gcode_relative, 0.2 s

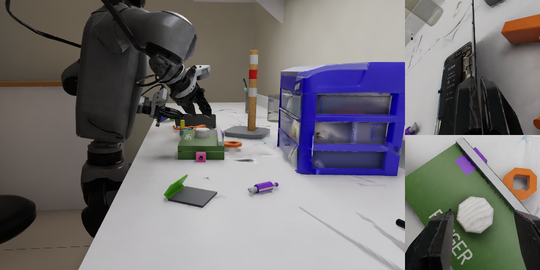R 191 -38 99, 51 46 -73, 66 -75 -1, 46. L 158 246 53, 96 5 -28, -15 -73 -67, 3. Camera 85 -795 208, 14 97 -21, 99 -14 0

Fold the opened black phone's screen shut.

T1 G91 G1 X-1.2 Y-6.0 Z17.0 A2.7 B-1.7 C6.5 S38.5
T2 G91 G1 X0.3 Y3.1 Z2.4 A-3.4 B0.7 C-0.1 S0.0
